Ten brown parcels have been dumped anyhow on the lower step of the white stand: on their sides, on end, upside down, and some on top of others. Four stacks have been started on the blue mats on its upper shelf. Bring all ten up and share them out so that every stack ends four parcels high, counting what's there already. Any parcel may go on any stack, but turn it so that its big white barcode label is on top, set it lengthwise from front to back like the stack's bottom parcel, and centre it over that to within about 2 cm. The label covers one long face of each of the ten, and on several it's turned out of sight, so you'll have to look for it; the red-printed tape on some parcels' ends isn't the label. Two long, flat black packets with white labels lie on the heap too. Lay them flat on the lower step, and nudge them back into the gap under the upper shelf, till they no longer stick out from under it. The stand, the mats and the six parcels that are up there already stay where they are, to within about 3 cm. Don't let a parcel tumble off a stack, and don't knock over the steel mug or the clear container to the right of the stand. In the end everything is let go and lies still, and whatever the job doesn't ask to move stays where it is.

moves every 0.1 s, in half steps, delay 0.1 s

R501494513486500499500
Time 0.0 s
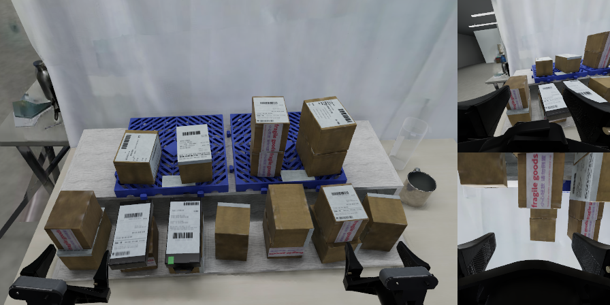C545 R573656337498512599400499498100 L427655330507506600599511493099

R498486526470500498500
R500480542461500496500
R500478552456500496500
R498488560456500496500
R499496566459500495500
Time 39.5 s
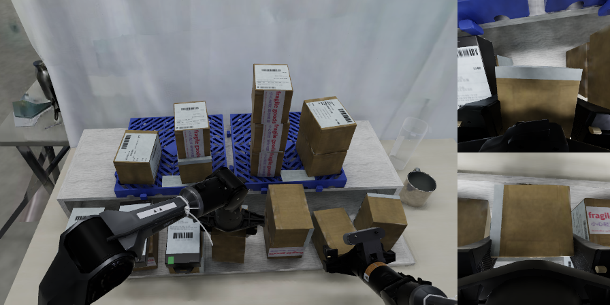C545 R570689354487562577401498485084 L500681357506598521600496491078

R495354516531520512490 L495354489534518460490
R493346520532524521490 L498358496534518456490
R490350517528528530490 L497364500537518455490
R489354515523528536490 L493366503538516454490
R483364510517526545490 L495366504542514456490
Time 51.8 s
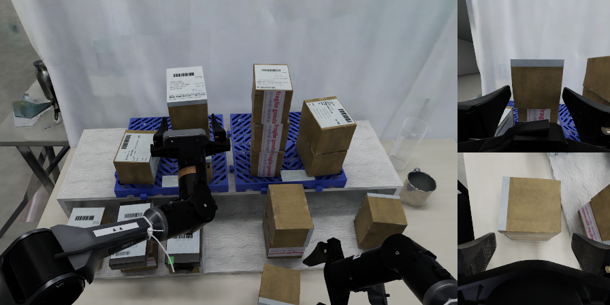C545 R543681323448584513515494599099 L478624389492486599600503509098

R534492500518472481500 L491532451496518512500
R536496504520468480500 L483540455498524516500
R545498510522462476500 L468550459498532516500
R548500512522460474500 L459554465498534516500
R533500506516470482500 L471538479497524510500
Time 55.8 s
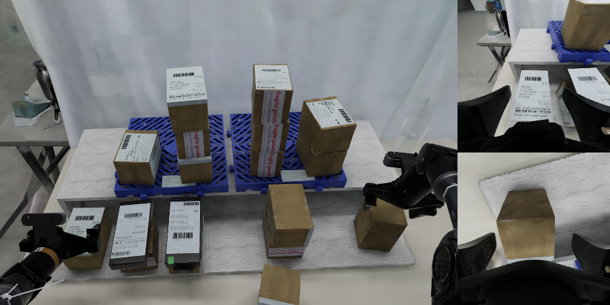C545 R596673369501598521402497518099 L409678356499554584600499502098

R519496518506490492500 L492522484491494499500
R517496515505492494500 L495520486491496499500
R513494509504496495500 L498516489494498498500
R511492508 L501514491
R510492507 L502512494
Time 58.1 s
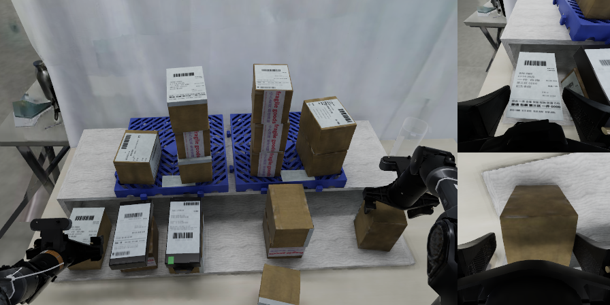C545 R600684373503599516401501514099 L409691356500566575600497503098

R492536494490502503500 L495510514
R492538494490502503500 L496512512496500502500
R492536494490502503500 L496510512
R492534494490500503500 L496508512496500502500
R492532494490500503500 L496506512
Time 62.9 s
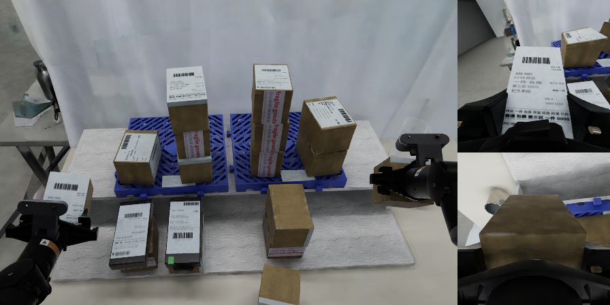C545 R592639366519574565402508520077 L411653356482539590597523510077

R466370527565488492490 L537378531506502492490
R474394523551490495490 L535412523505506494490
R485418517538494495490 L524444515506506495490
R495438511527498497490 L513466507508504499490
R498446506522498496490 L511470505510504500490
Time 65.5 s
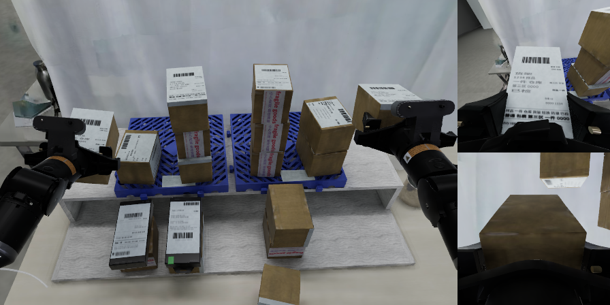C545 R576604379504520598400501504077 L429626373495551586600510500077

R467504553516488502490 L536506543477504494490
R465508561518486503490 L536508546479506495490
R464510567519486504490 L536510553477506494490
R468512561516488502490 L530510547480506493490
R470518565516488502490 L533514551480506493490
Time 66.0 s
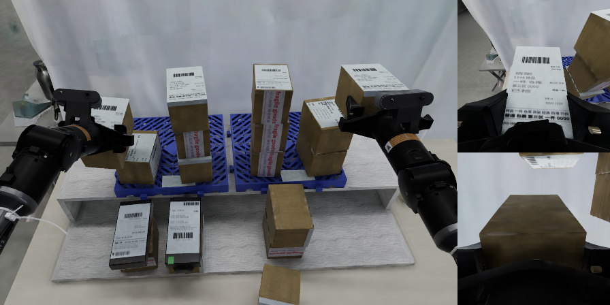C545 R569603391495505600400500495077 L436624384501561579600504496077

R470522572518486503490 L532516555480506493490
R474520563516488502490 L524516549482504494490
R478532561515490503490 L520536544485504494490
R482534556515490503490 L515548538486504495490
R485534551515492503490 L511552535488502496490
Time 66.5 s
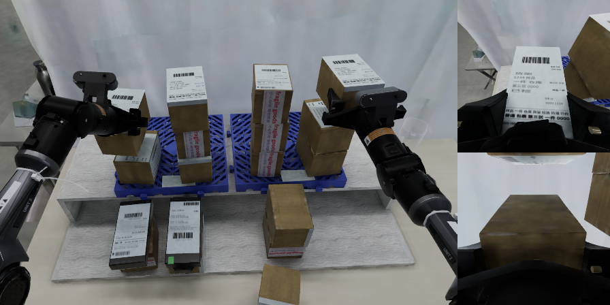C545 R563607404486494599401500486077 L441627394506567574600499492077

R493542537508496503490 L507550527492502497490
R501544523 L506542519
R508542513 L502534514
R509538509 L503536510
R509534509 L503536507
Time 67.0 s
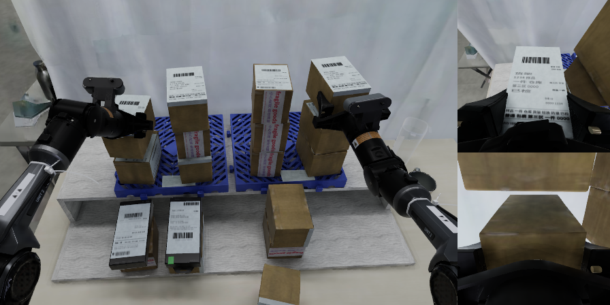C545 R560613409483490598402500482077 L441633397508568573600497492077

R510532507 L501534506
R510532507 L501532506
R510532507 L501532506
R510532507 L501532506
R511526505 L502528504
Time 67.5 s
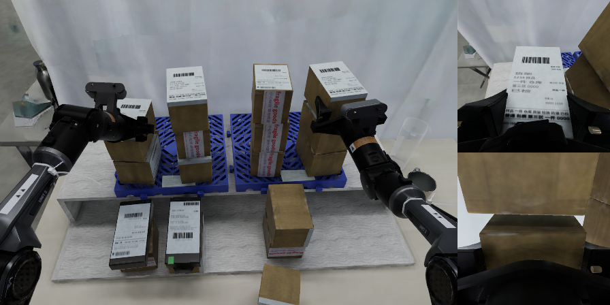C545 R560617410482490598402500482077 L441636398508568572600497492077

R510520503 L503524502
R510514503 L502520501
R512512501 L502518501
R512512501 L503518500
R512512501 L503518500
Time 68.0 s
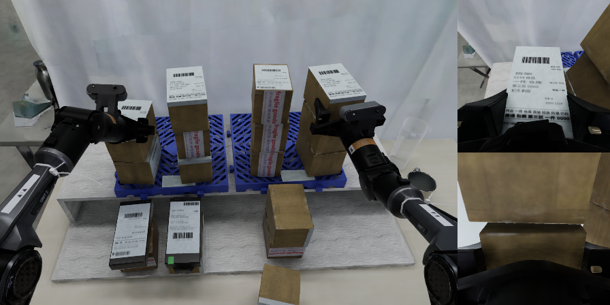C545 R560618410482490598402500482077 L441637399508569572600497492077

R509512501 L503514500
R506510502 L500510500
R504506501
R502504501
R500504500
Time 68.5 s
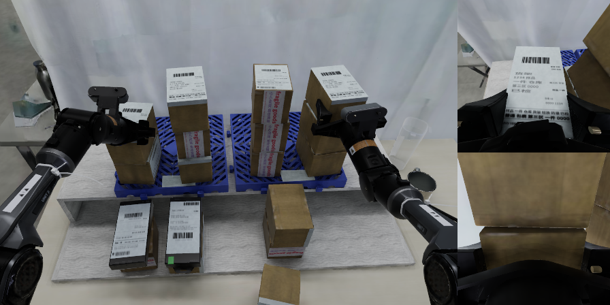C545 R562619410484490598401499484077 L441639399508569572600497492077

hold
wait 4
R500502500500500500523 L500500500500500500523
R500502500500500500523 L500500500499500502523
R500504500499500502516 L501502498499500502516
R500512503 L499508494
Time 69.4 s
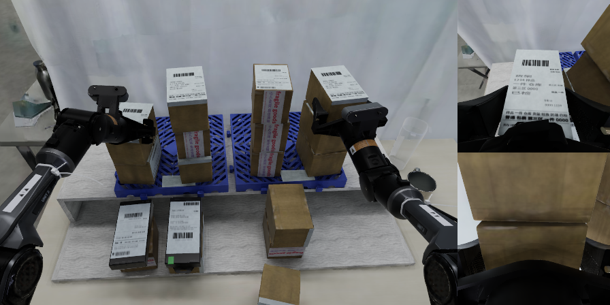C545 R561617410484487598401499483099 L442638400508568573600497491098

R500514503493502500500 L496510495
R500514503493500500500 L495508494
R499512502 L496508495
R497508500 L498508496
R499504502 L498506496
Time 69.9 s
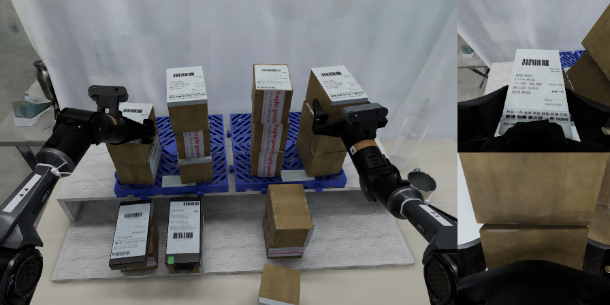C545 R562618410485490598401499484099 L441639399508569572600497491098

R502506480 L499498492
R505510459 L498492486
R508516434 L496486478
R510522421 L496482475
R507516436 L498488479
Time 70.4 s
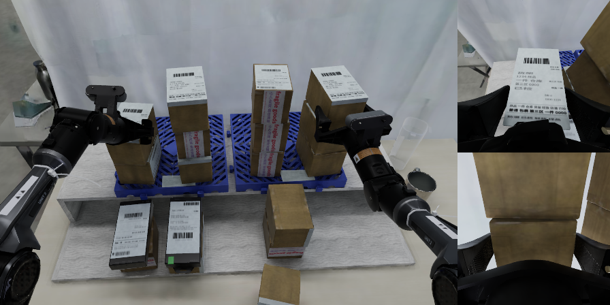C545 R563620401485491598401498484099 L441636397508569572600497492098

R502516435497496500500 L498492479
R498518427493496500500 L498494476
R495524415490494500500 L499492474
R479534420481492499500 L497492466
R464540427473488500500 L496492460
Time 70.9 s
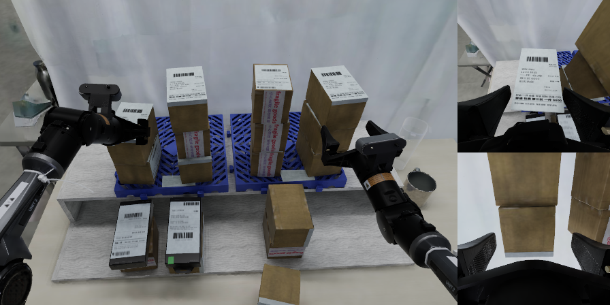C545 R563621386482494598402497482099 L440633392508569572600497492098

R462538443473488500500 L497494463
R445542453468486499500 L496498455496502502500
R433546459464484499500 L493504445495502504500
R447538471471488499500 L494506456495502504500
R445532480471488499500 L493508455
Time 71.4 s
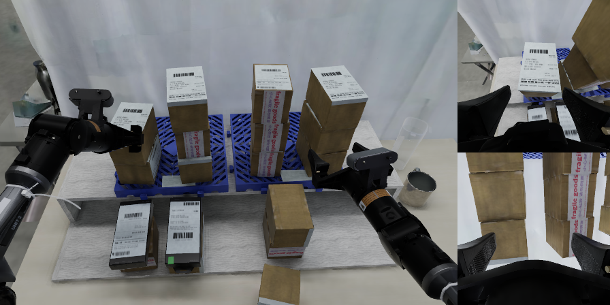C545 R552629376473514595404492474099 L438631383507570572600498492098

R433528484470486498500 L491512451
R442522488475488497500 L493512458
R438528490474490496500 L490512459498502503500
R430536494470490493500 L487512456
R434538496470490493500 L488514459
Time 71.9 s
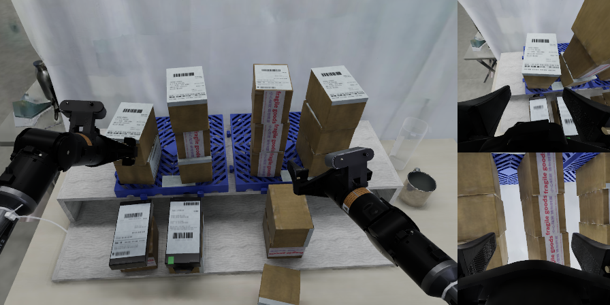C545 R539633373466530589406488468099 L437632374507570571600498492098

R432542498471492492500 L485512459499502504500
R427546499471494489500 L483514458
R427544499471494492500 L485512459500500503500
R426544496473496490500 L485510459502498501500
R424546497472498487500 L482510460503498500500
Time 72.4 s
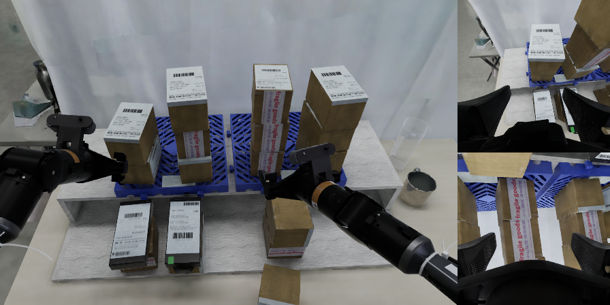C545 R525640372464548580407487466099 L433633366505570571600500492098

R423548494473500490500 L481508462504496501500
R424550492475502487500 L480506463504496501500
R424550489475502487500 L480506466506496499500
R425550488476504485500 L479506468507496500500
R427552484478506486500 L479506468507494500500
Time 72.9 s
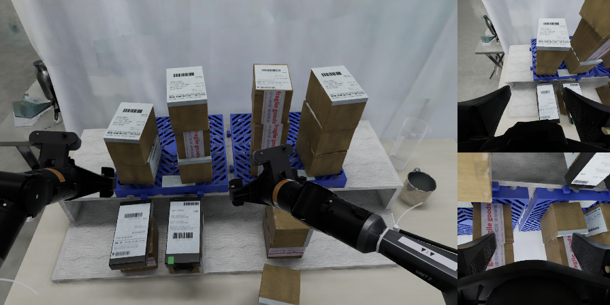C545 R509648370468563570406487468099 L428634357502568573600501497098

R426554479478508486500 L482506467508494499500
R428554477481510486500 L481506469508494499500
R429552476483512485500 L479508470508492499500
R430552474483514485500 L479508470507492497500
R433552474486514485500 L482508470508492496500
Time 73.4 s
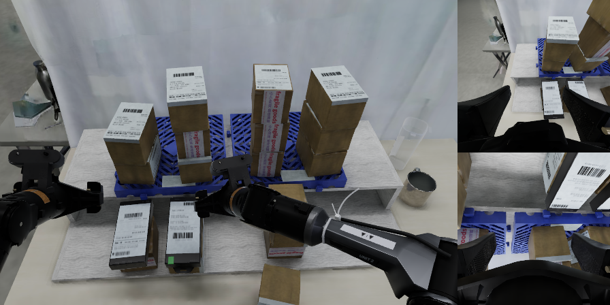C545 R493658365477574563403490476099 L423635350498565576600501503098

R434554472486516485500 L482512470508492496500
R435554470488518486500 L487514471507494497500
R439550471489518487500 L487514473507496497500
R459540478493514490500 L493510483
R468538482494512491500 L499506494
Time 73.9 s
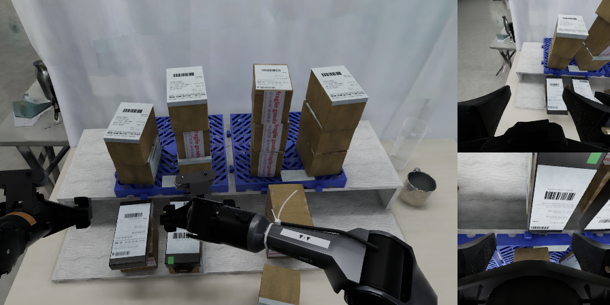C545 R480667360489580559401496487099 L419637343493562578600499509098

R475536484495510494500 L504502501
R475536484495510494500 L505502504
R478534486496508495500 L504502505
R482530487496506495500 L504502505
R485526489496506495500 L502502504
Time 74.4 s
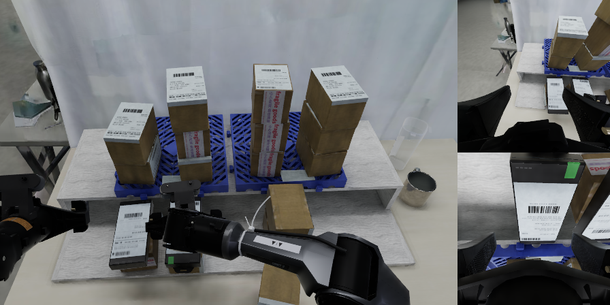C545 R475671358493581558400497493099 L419637342494561579600498508098

R487524491496506495500
R488524489496506495500
R488526489496504495500
R491524489496504495500
R494520491
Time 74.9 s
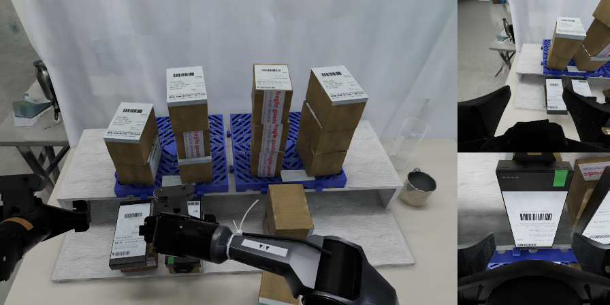C545 R472674357496582557400498495099 L420637343495561579600498508098

R497516493
R501514496
R502514494
R502512494
R502514494
R501512496
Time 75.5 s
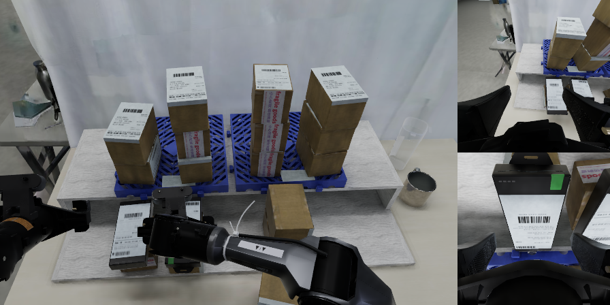C545 R472674357497582556400499496099 L420637343495561579600498508098

R500508497
R501504498
hold
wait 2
R498516506493500500500
R497530510487500501500
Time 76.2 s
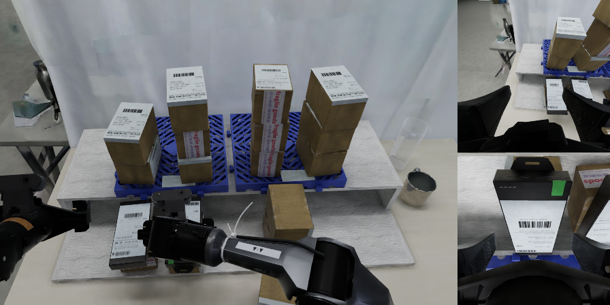C545 R472676356498583555400500497099 L420637343495561579600498508098

R498538513484500501500
R501528516490500500500
R500522517492498501500
R495516516492496501500
R494516515492496501500
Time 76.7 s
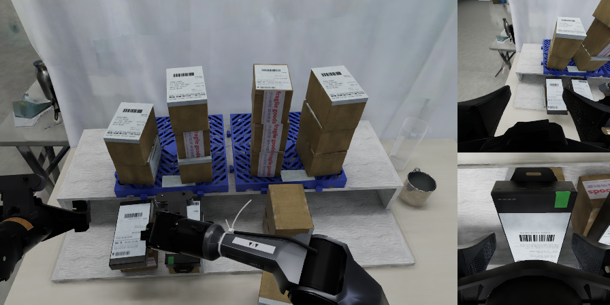C545 R473682357500588548400501498099 L420637343495561579600498508098

R495516516493498503500
R497516515494498501500
R495516516494498501500
R495516516494498501500
R498510513
